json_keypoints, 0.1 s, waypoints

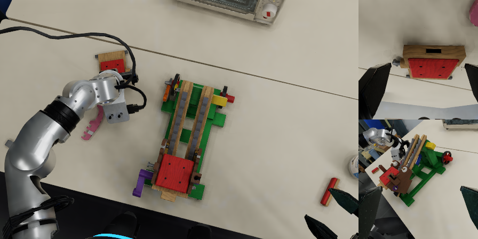R 205 -273 220, 53 81 -25, 67 -58 -46, 81. L 408 180 33, 44 15 -89, -38 92 -3, 81. Camera 143 -40 808, 25 6 -97, 23 -97 0
{"right": {"points": [142.1, -370.7, 249.3, 171.3, -243.9, 242.9, 239.4, -302.3, 196.2]}, "left": {"points": [355.2, 161.3, 139.0, 388.5, 226.2, 31.2, 427.0, 133.1, 34.2]}}

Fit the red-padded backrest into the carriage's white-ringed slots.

{"right": {"points": [143.1, -371.1, 249.6, 170.9, -243.9, 243.4, 240.2, -302.1, 196.7]}, "left": {"points": [356.0, 165.0, 127.8, 389.5, 231.4, 20.8, 427.6, 137.0, 22.5]}}
